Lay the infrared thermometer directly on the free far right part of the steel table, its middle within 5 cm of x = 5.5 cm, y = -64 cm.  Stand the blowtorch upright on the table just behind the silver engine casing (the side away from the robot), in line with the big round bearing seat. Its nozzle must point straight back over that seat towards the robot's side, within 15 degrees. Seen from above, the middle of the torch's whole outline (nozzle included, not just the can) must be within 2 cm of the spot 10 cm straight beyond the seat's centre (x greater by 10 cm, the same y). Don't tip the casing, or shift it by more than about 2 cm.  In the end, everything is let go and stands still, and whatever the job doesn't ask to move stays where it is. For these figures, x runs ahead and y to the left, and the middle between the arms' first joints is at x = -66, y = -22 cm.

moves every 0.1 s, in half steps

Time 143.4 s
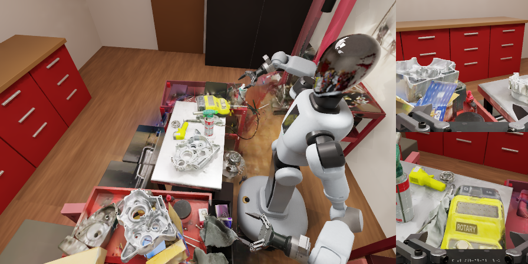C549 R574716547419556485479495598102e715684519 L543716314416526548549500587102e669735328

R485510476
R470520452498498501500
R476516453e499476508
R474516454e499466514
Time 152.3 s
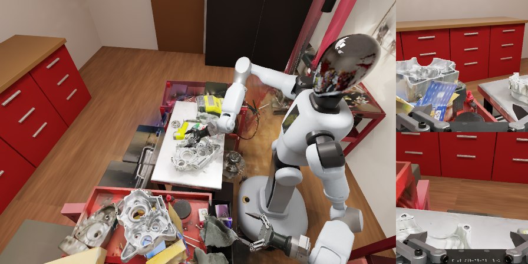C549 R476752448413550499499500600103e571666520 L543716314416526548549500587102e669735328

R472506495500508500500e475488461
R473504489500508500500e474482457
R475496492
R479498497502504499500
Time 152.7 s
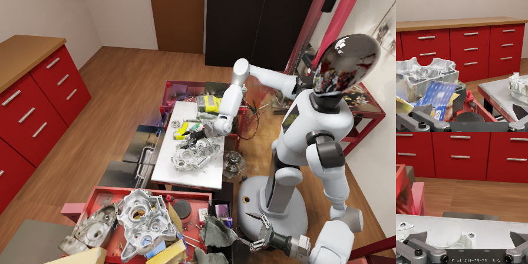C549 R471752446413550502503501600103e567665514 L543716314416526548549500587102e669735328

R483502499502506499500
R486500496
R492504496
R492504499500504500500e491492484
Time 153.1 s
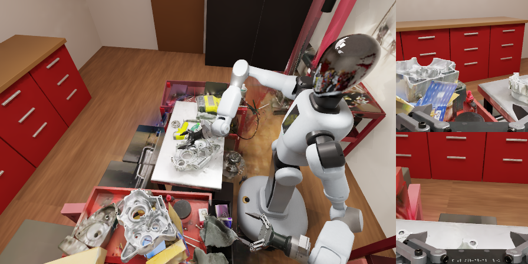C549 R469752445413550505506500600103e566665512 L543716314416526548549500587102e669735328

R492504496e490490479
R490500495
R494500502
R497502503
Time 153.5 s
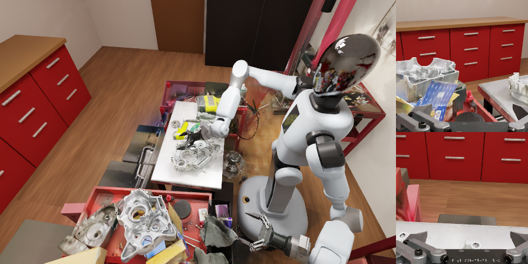C549 R467752444413549505506500600103e565664509 L543716314416526548549500587102e669735328

hold
hold
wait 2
R524494519495502488484
R547486536492504478484
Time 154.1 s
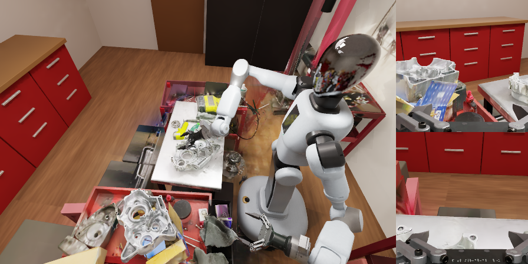C549 R471753447417555505508501600095e566662512 L543716314416526548549500587102e669735328

R551472548488506476488
R553472544488506476500
R549474540489504478500
R549478540489504478500
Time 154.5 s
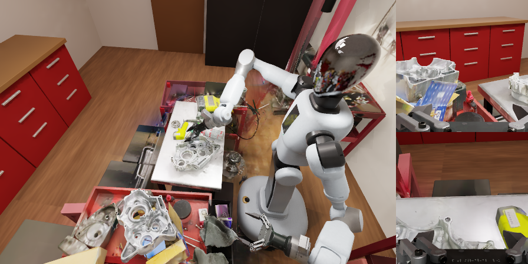C549 R482749455428569504512507599087e575656524 L543716314416526548549500587102e669735328

R553486544488504476500
R549488542489504478500
R547494544489506478500
R552500543489506478500
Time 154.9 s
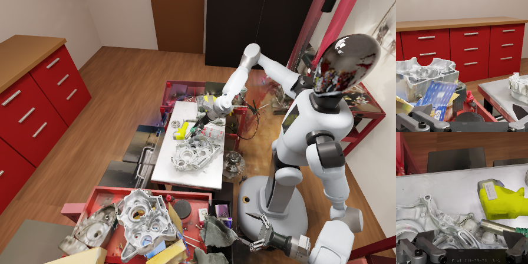C549 R493749464441581500517513598087e584652534 L543716314416526548549500587102e669735328

R547504544490506479500
R549508542489504478500
R550514544488504476500
R546514545490506479500e545524538
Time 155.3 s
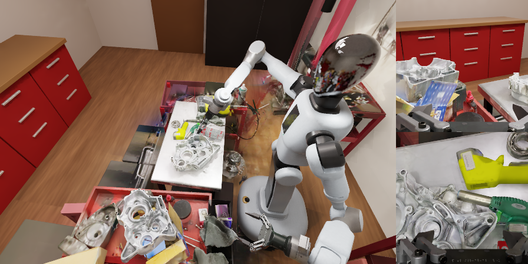C549 R503751472456589495522517596087e592653541 L543716314416526548549500587102e669735328

R546516545492506478500e543530535
R552524543489506475500
R545522543489506478500
R527514532494506487500
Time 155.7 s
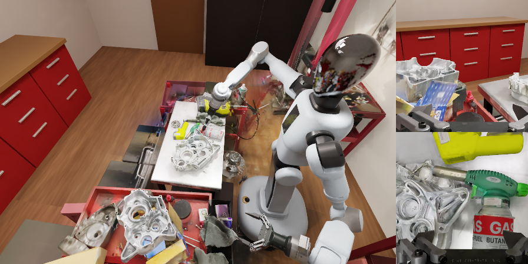C549 R512755479469595490528519594087e599656546 L543716314416526548549500587102e669735328

R524512525497504490500
R528514521495502488500e520520514
R525514526495504488500e523522515
R520512520495504491500
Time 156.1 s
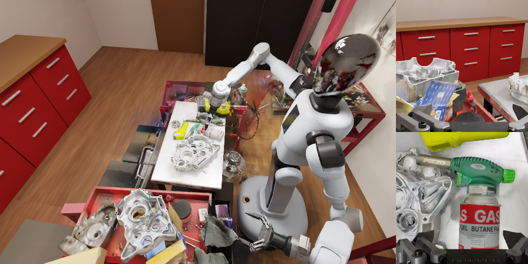C549 R517757483477596487531520593087e602659548 L543716314416526548549500587102e669735328

R516508515498502494500
R513506512498502494500
R512506511498502494500
R510506512
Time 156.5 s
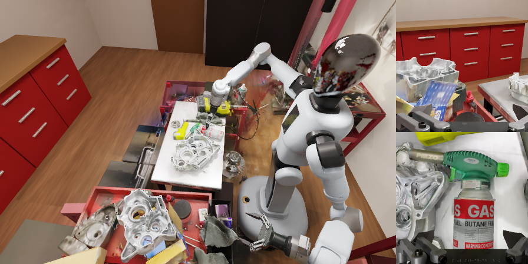C549 R519758485480597486532521592087e604659549 L543716314416526548549500587102e669735328

R510508512499502496500
R512508511e508516506
R512508511499502496500e508516506
R506504508
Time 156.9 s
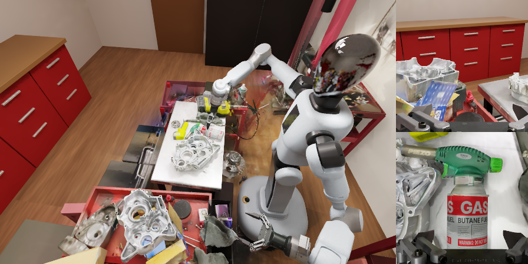C549 R521759486482597485533520592087e605661550 L543716314416526548549500587102e669735328

R503502503
hold
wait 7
R500504500500498497500
R499508498
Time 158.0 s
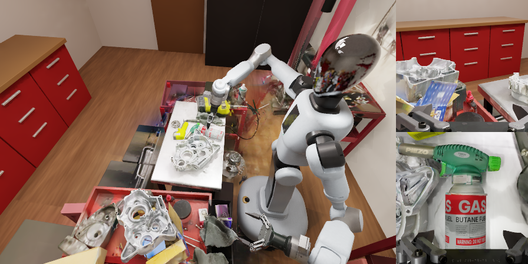C549 R521759487483597485534520592087e605661550 L543716314416526548549500587102e669735328

R496510498499500496500
R497512497
R497512497497498497500
R499514496
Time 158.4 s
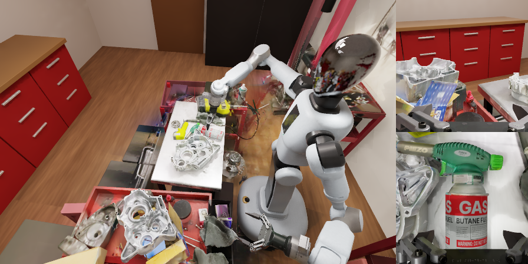C549 R521761486485597483534521592087e603662549 L543716314416526548549500587102e669735328

R497514500500498497500
R499514498500498497500
R497512497499500496500
R499510496
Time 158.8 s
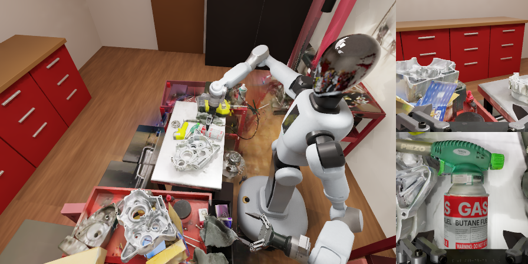C549 R521764486488598483534521592087e602663549 L543716314416526548549500587102e669735328

R497510497
R499512498500498497500
R499514498499498496500
R497512497
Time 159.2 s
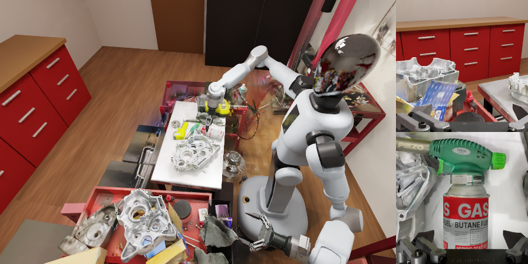C549 R520766486490598482534520592087e600663548 L543716314416526548549500587102e669735328

R497512497497498497500
R499512496
R497514497499500496500
R499514496e486502493
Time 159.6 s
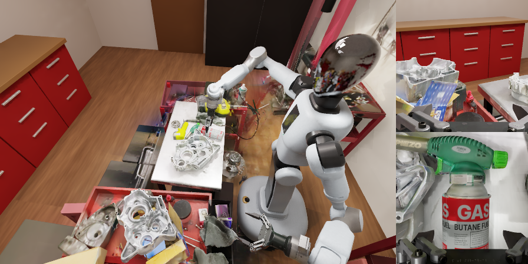C549 R520768485492598481534521592087e599664547 L543716314416526548549500587102e669735328

R497512497500498497500
R499508498
R495506497499498498500
R497510497497498497500
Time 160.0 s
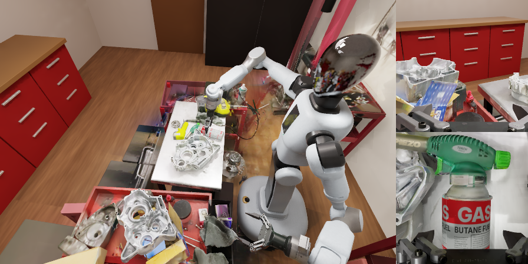C549 R520770485494598480533521592087e597665546 L543716314416526548549500587102e669735328

R497512497e495528497
R497512497499500496500e495530497
R496512495
R495512497497500497500
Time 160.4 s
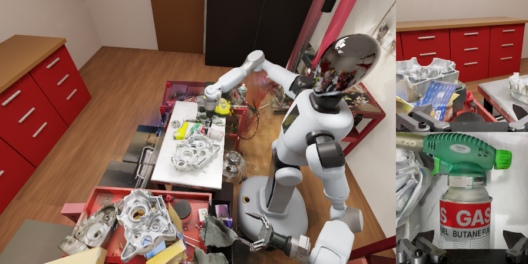C549 R520772485496598480534520592087e596670545 L543716314416526548549500587102e669735328

R496510495
R496510495499498496500
R498512494
R496510493e493512495
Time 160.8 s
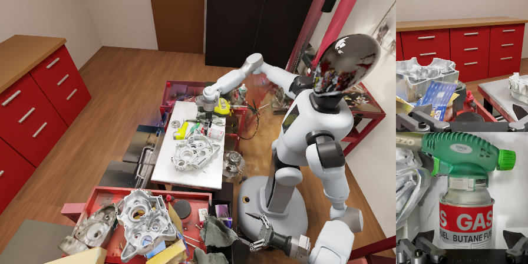C549 R520774485499598479534520592087e596674545 L543716314416526548549500587102e669735328

R497504497
hold
R496498498
R496498498
hold
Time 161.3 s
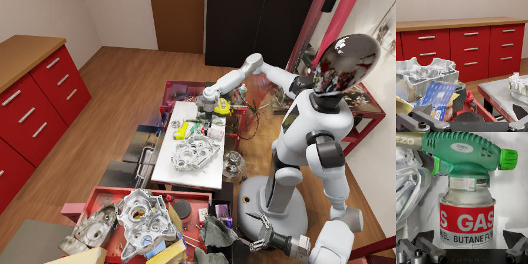C549 R519775484499598479533520592087e595674544 L543716314416526548549500587102e669735328

hold
hold
hold
R500500500499500498460
R500500500499500498460
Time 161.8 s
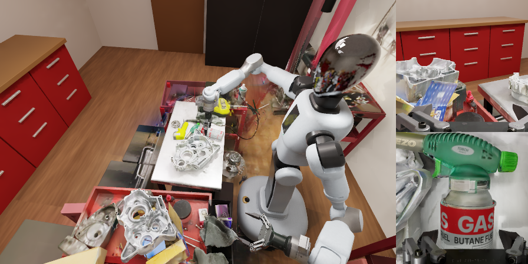C549 R519774484499598479533521592072e595674544 L543716314416526548549500587102e669735328

R502502499500500500460
R503504500500500500460
R504504502500500500460
R504504502499500498460
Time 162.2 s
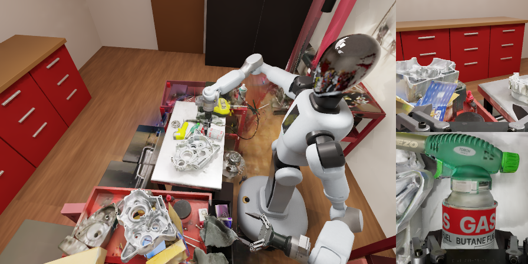C549 R519774484498598478533521592066e596674545 L543716314416526548549500587102e669735328

R506496516501500502490e508480506
R506488529502500506490
R507470533508500512490
R502452527507502518490e540454526
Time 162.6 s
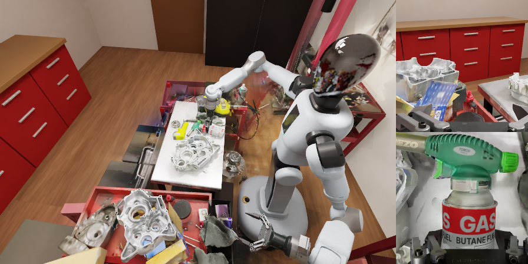C549 R521772490494598482533519593066e600671548 L543716314416526548549500587102e669735328

R498424507508500528490e550444528
R494408502511498535490
R496402493511496538490
R495404488511498538490
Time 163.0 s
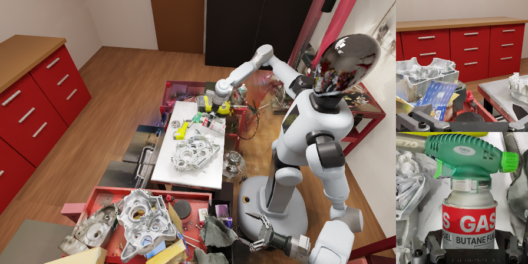C549 R521757491472596490529518594066e611664553 L543716314416526548549500587102e669735328

R492422488511498541490
R494442487511498541490
R501470489505498522490
R504486489500498506490
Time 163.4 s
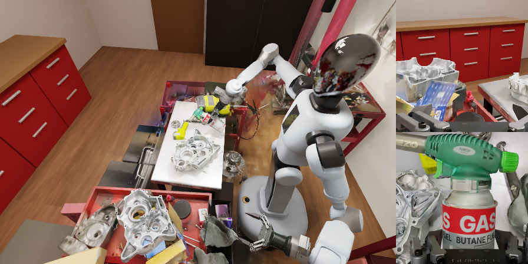C549 R520749490454589496524517595066e619664556 L543716314416526548549500587102e669735328

R497492497
R494490500
R494490500
R493490498
R493490498
R496492498
